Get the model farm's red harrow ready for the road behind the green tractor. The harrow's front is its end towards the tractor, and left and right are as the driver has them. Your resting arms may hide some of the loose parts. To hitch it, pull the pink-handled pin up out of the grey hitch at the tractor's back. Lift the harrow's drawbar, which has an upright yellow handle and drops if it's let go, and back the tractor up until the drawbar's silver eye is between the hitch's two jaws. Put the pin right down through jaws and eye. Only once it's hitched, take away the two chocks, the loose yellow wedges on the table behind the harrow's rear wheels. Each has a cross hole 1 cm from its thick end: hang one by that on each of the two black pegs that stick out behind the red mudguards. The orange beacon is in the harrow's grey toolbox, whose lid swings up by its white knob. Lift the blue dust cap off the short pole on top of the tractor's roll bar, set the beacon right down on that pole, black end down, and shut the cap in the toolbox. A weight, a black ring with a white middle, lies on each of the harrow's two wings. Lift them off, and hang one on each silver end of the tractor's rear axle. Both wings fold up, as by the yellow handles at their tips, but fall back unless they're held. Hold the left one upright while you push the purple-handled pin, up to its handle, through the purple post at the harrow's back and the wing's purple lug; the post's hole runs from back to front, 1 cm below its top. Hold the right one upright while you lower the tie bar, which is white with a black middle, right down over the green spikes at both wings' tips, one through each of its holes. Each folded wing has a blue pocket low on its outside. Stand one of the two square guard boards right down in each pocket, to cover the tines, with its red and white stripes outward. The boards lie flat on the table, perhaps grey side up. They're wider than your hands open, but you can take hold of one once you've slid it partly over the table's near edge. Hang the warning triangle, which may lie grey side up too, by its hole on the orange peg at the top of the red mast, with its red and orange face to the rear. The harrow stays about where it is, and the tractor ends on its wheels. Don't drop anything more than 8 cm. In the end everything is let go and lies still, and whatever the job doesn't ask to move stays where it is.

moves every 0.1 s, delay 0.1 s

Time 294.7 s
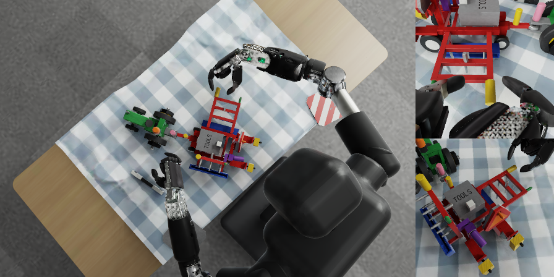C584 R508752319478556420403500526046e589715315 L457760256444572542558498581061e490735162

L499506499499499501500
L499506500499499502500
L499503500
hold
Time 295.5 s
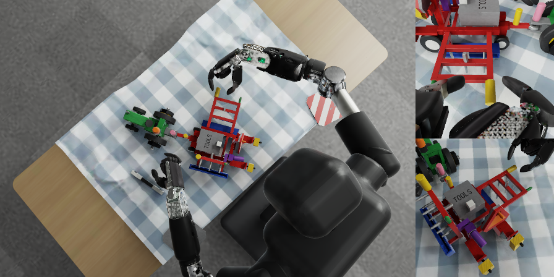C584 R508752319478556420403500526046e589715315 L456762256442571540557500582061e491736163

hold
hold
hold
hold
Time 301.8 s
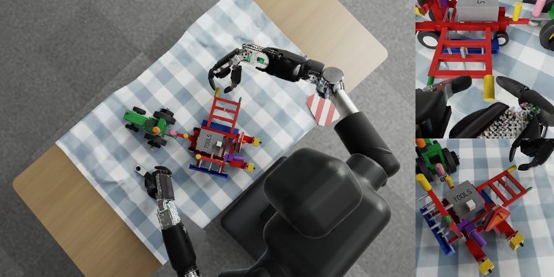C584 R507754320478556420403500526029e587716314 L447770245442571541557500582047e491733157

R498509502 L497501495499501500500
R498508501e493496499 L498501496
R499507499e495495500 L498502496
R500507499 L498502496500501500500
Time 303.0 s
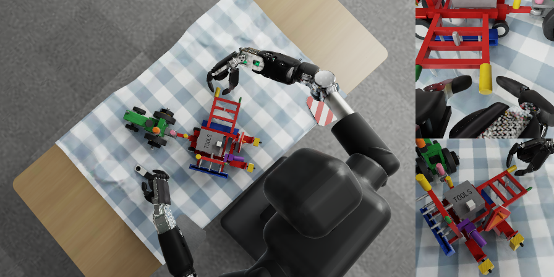C584 R506761319478556420403500526029e583717312 L445771242444571543561500579045e490731156

L500505499
L500505499
L501504500
L501504500
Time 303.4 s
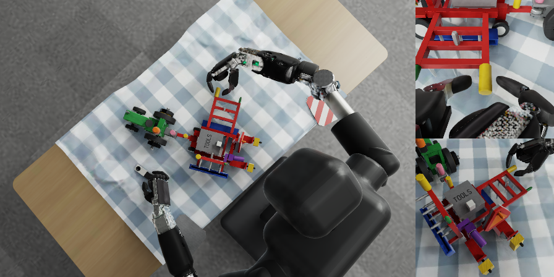C584 R506761319479556420403500526029e582716313 L445772242444571543561500579041e490731156

L501505500
L500505500
L500504501
L501503501
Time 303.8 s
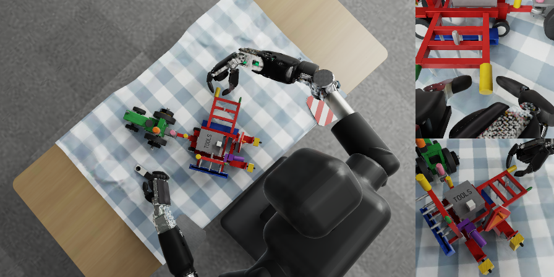C584 R506762319479556420403500526029e582716313 L445774242444571543561500579040e490732156

R500500500500500500472e499494502 L501502500500500500470
R500500500500500500472e499494502 L501501500500500500470
R501500501501500500490 L500501500500500500492
R501500501500500500490 L500501500500500500492
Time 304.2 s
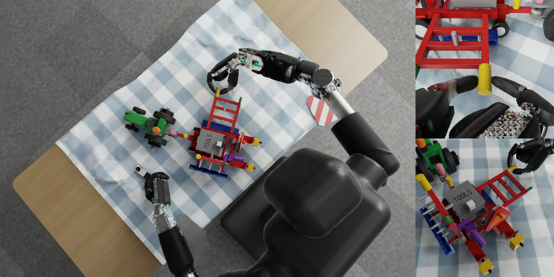C584 R506761319478556420403500526014e582715313 L445774242444571543561500579021e490732156

R501501500500500500490 L501501500500500500492
hold
hold
hold
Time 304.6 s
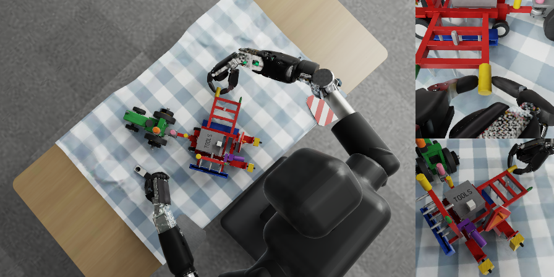C584 R506762319478556420403500526014e582714313 L445774242444571543561500579021e490732156

hold
R500494500503500499490 L500495500
R500488500507500498490 L500489500
R500486499508500498490 L499487499
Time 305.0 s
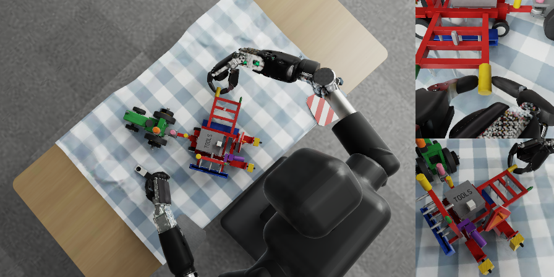C584 R506760319479559422403500526015e583713314 L445773242445571543561500579021e490732156

R499487499507500498490 L500487497500501501490
R499487498506500499490 L502486496500502501490
R498486497506500499490 L502485495500502501490
R498486497507500499490 L502485495501502500490
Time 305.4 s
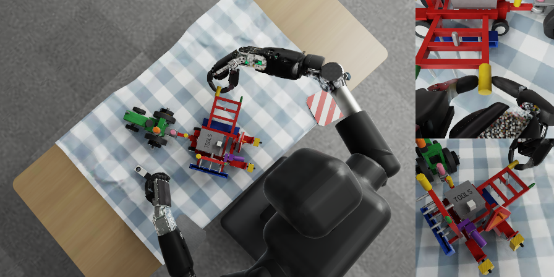C584 R507756319481568429404501527015e586708316 L447768242445571544563500578021e490730154

R498486497507500499490 L502485495501503500490
R498489497504500500490 L501489496
R498491497503499500490 L503491495500502501490
R498491497504500499490e500487501 L506490494500503501490
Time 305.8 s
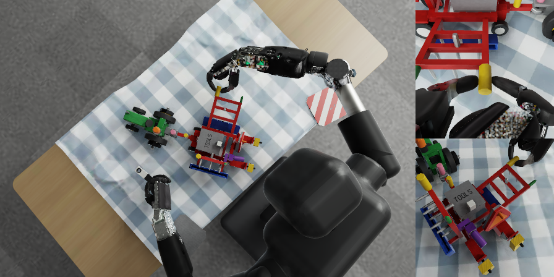C584 R506752318482574435404501527015e588703317 L448763240447570547565499576021e490727151

R498490496505500499490e500486501 L506488493501504501490
R498490496505500499490 L506488493501505501490
R498490495505499500490 L506488492501505501490
R498490495505499500490 L506488492501504501490
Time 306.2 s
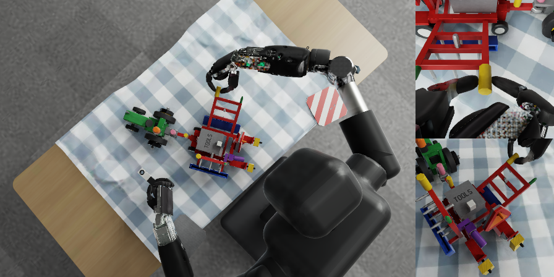C584 R506749317484579441404501527015e588699318 L451759238449569551570499571021e490724147

R498490495504500499490 L506488493501504501490
R498492496503500499490 L505490494501504500490
R498493496504499500490 L505490494501504500490
R497492495505499500490 L506489494501504501490
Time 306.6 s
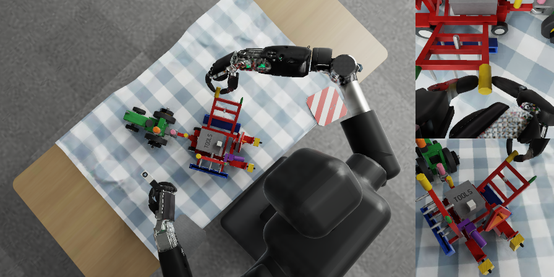C584 R506746316486583446404501527015e589696318 L454755235452568555574498567021e490720143

R497491494505500499490 L507489494501504501490
R497491494504500499490 L508489494500504501490
R497491493504500500490 L508489494500505501490
R497490493504499500490 L508489494501505501490
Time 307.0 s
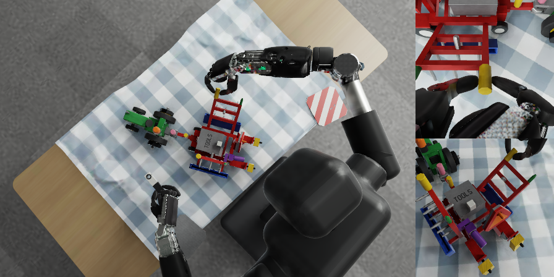C584 R505743314487587452404501527015e589694318 L458751233455568559579498562021e491716140

R497491493504499499490 L507489494501505501490
R497492494504499499490 L506491495501504500490e499485493
R497492494504500500490 L507491496501504501490e498486494
R497492493504500500490 L510491497500504501490
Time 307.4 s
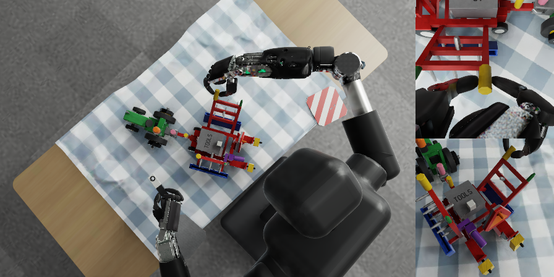C584 R504740312489590458404501527015e588691318 L462747231460566563583498556021e491711137

R497492492504499500490 L510490497500504501490
R497492492505499499490 L510490497500505501490
R497492492505499499490 L510490498500505501490
R497492492504499499490 L510490498501505500490
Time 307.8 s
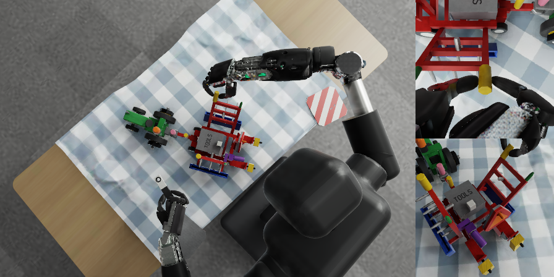C584 R504738310491593464404500527015e588689317 L466744230463566565586498551021e491708135

R497492491504500499490 L511490498501505500490
R497493492504500500490 L509492498500504501490
R497493492504499500490 L509492499500504501490
R496494492504499499490 L510491500500504501490
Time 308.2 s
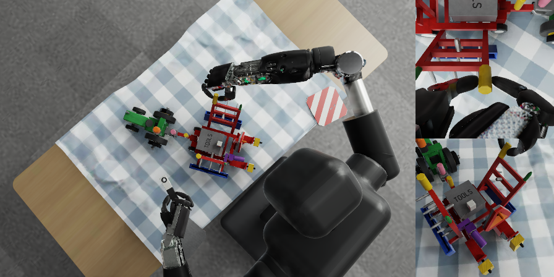C584 R504736308492595470404500527015e587687317 L470740230467565568589498545021e492705133

R496493491504499499490 L512491501500504501490
R496493490504499500490 L512492501500505500490
R496493490504499500490 L512492500500505500490
R496494490505499499490e493488496 L512492500500504501490
